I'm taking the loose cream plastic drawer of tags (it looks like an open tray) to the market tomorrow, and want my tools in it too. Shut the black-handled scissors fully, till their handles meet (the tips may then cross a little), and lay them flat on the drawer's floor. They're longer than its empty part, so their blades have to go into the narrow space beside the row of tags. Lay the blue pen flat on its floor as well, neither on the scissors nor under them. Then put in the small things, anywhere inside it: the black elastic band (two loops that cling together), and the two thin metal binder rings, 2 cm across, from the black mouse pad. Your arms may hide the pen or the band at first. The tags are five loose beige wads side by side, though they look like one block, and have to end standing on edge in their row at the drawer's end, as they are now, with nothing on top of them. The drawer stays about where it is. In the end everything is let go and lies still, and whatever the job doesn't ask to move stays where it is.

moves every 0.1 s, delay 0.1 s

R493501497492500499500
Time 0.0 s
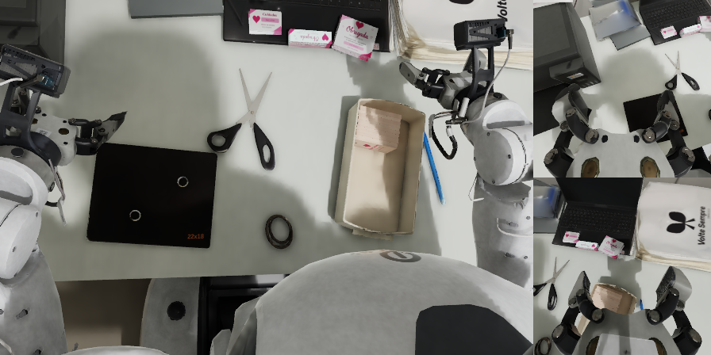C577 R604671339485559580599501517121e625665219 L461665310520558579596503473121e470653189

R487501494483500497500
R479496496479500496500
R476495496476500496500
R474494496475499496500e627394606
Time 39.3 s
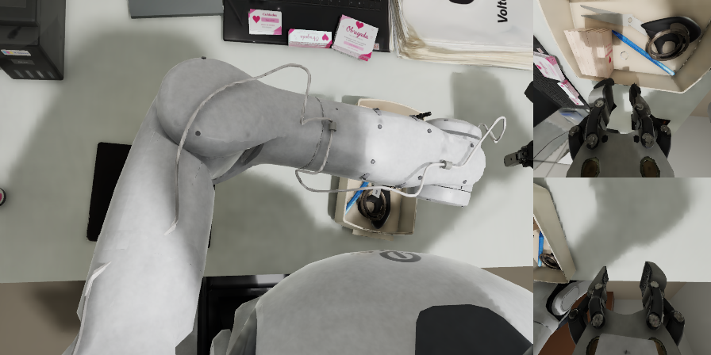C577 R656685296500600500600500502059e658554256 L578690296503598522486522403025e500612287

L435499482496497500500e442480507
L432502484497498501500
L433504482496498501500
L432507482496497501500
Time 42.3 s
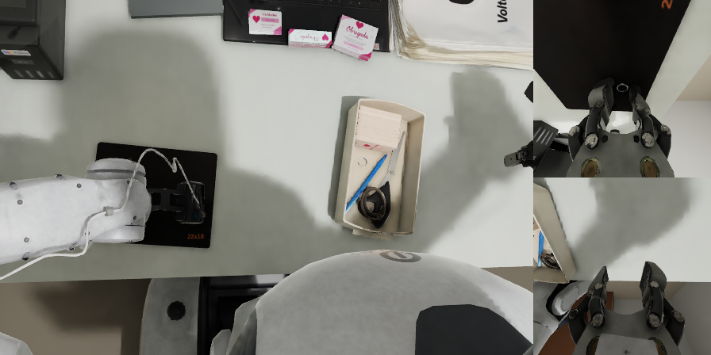C577 R656685296500600500600500502059e658554256 L478714270500600502502502400018e422599248

L499501500500500500493
L499501500500500500493
L499501500500499500493
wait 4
L509485502500500500484
L518470505
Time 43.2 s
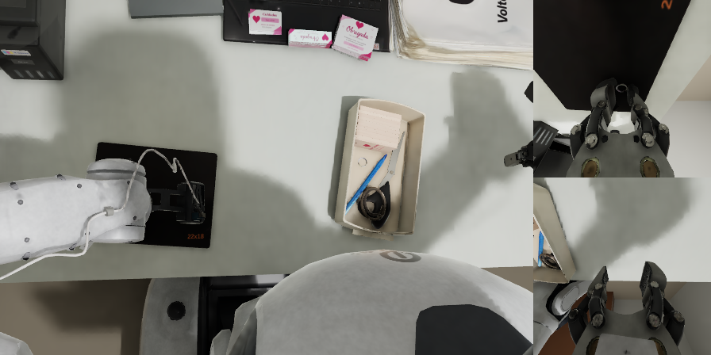C577 R656685296500600500600500502059e658554256 L478714270500600501502501400018e422599249

L532461510501503499490
L539459511501504500490
L553468514501504499490
L561478517502504499490e532514547
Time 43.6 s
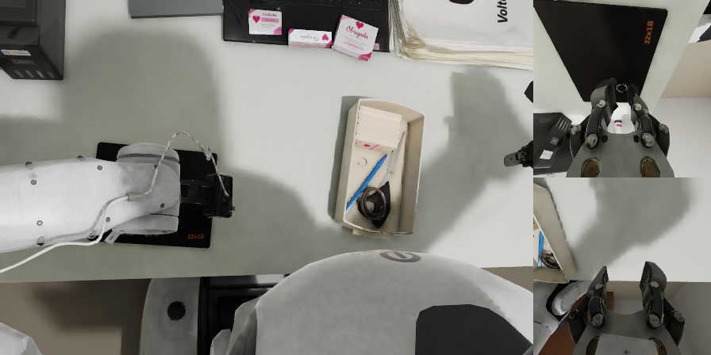C577 R656685296500600500600500502059e658554256 L494698273500600500500500400018e428598258

L565485517501505500490e542519550
L568489515500505499490
L568491517501505499490
L567491516501504499490
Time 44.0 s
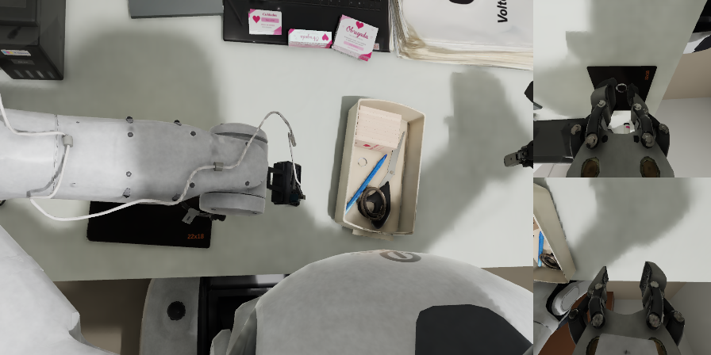C577 R656685296500600500600500502059e658554256 L517694279500600501494501400018e444603274

L567493516500504499490
L567495516500504500490
L567498516501504500490e567498522
L567500515500504500490e568494515
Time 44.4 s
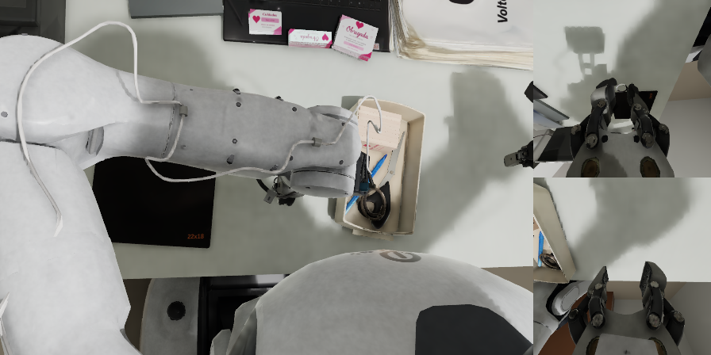C577 R656685296500600500600500502059e658554256 L544692285500600501489501401018e469607286

L565502518501505501490
L565504518501504500490
L561504514500503500490
L556504513500502500490
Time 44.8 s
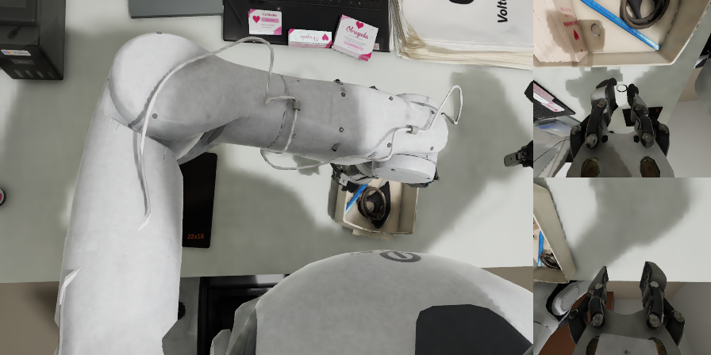C577 R656685296500600500600500502059e658554256 L574694292500600502481502402017e498607288

L541503509e544497490
L528502506500501500490e531495491
L512500506
L504499502
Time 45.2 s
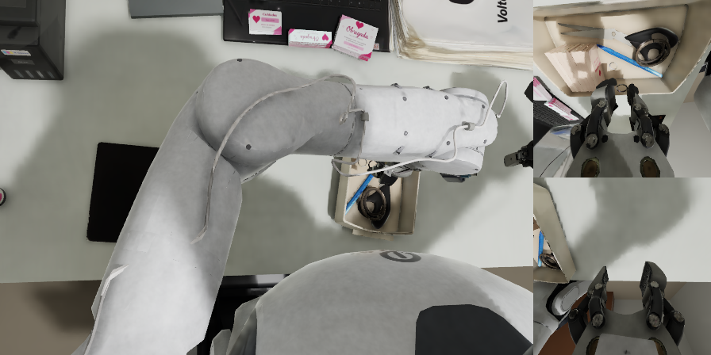C577 R656685296500600500600500502059e658554256 L586695294500600502480502402017e512607285

hold
hold
hold
L499507499
L499515499
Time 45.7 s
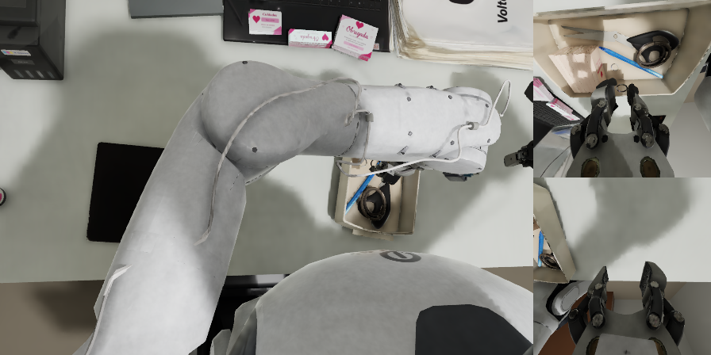C577 R656685296500600500600500502059e658554256 L587695295500600502480502402017e513608285

L499524499
L500529499
L499527499
L499523499
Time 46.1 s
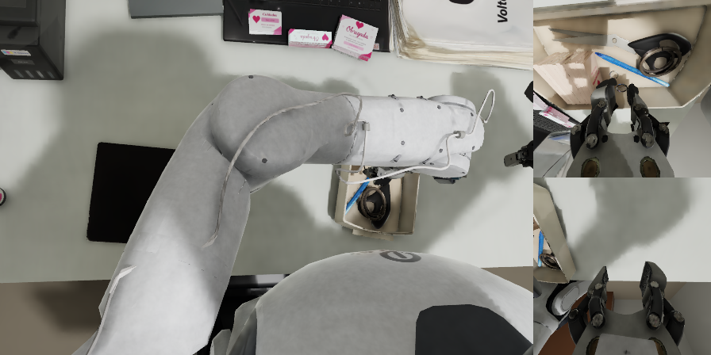C577 R656685296500600500600500502059e658554256 L587706295500600502479502402017e515612282

L499517499
L499513498
L500507499e499509496
L500503499e498507498
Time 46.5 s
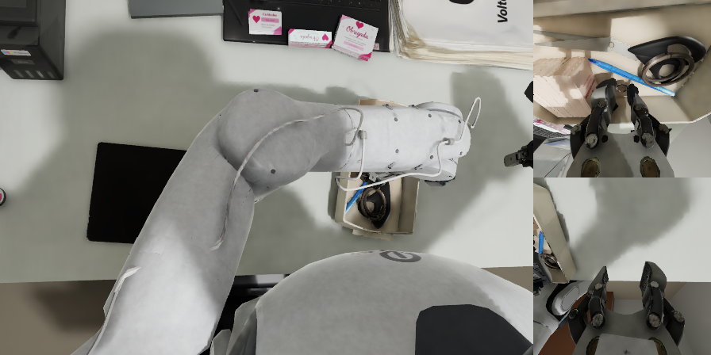C577 R656685296500600500600500502059e658554256 L587711295500600502479502402017e516615281

L501501498
hold
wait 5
L500500500500500500514
L500500500500500500508
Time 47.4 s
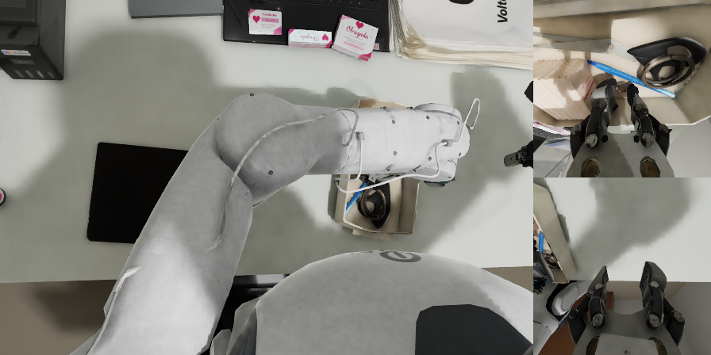C577 R656685296500600500600500502059e658554256 L587711294500600502479502402018e516617280

L500500500500500500505
hold
hold
hold
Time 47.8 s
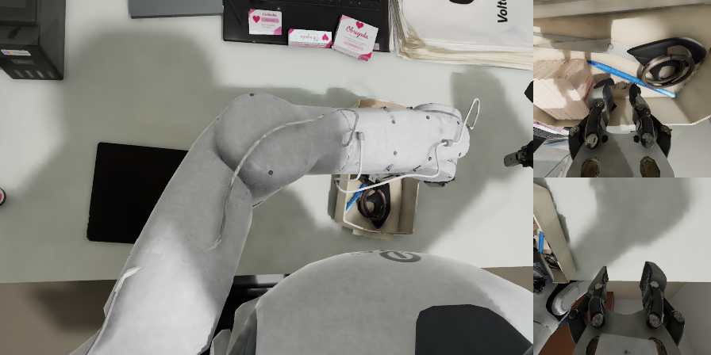C577 R656685296500600500600500502059e658554256 L587711294500600502479502402025e516616281

L500483500
L500467500
L500453502
L497447501
L479457503500498499500
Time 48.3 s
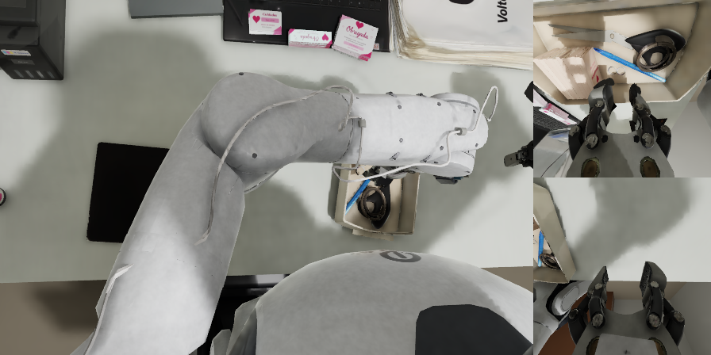C577 R656685296500600500600500502059e658554256 L586697294499600501480501402025e511611284

L462469504500497499500
L447484505500496500500
L445492503501496499500e447478510
L443496503500496500500e447476505
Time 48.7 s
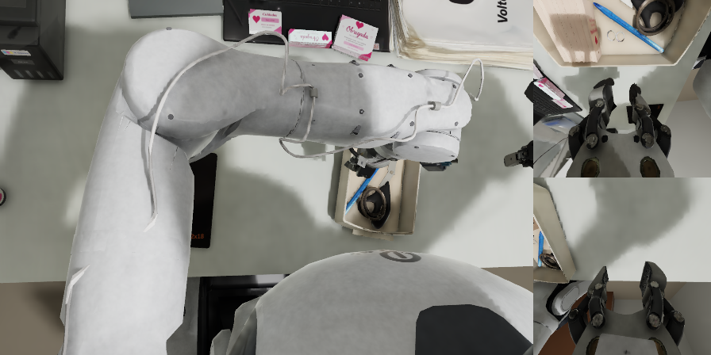C577 R656685296500600500600500502059e658554256 L567687296501600501486501401025e491603290

L441496505501496501500
L447497504500495500500
L452497502500496500500
L467497501
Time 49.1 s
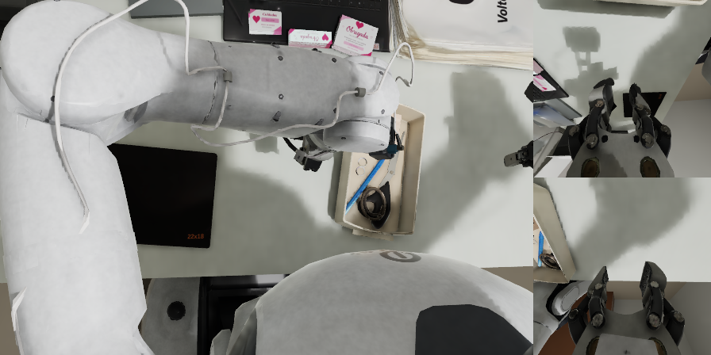C577 R656685296500600500600500502059e658554256 L547686298500600501491501400025e474597290

L478498500e484485497
L491499499e495487499
L495499501
L500500499
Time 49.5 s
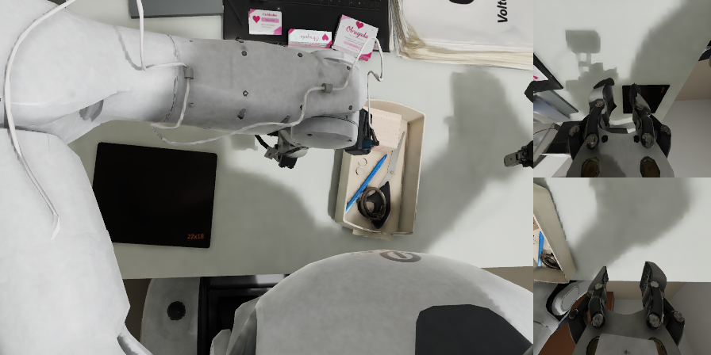C577 R656685296500600500600500502059e658554256 L539685299500600502492502400025e466593288

hold
hold
hold
hold
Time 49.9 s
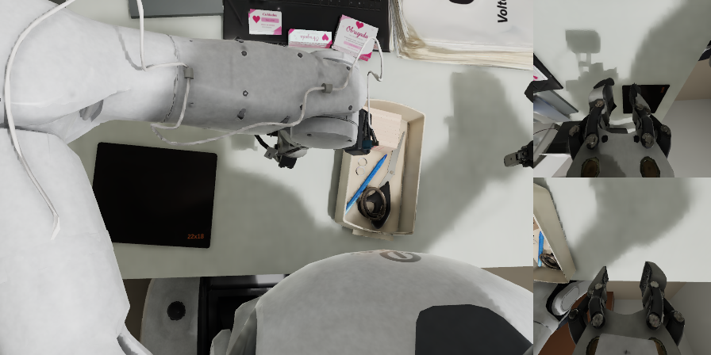C577 R656685296500600500600500502059e658554256 L539685299500600502492502400025e466593288

hold
hold
hold
hold
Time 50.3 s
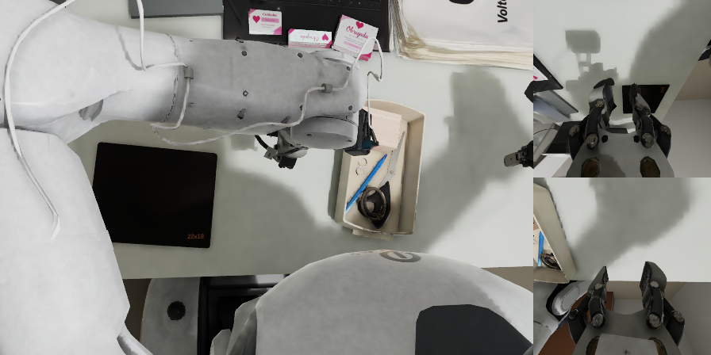C577 R656685296500600500600500502059e658554256 L539685299500600502492502400025e466593288

hold
hold
hold
hold
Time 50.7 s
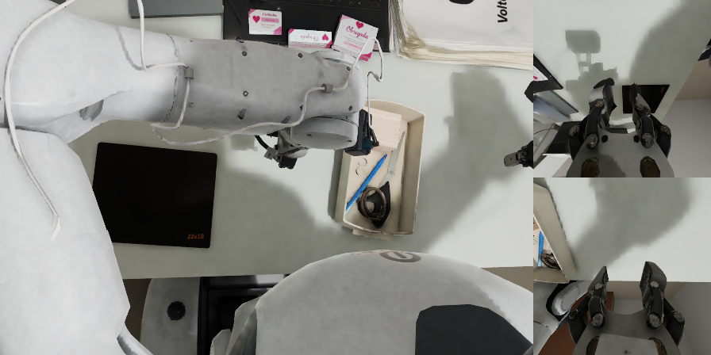C577 R656685296500600500600500502059e658554256 L539685298500600502492502400025e467593288

done
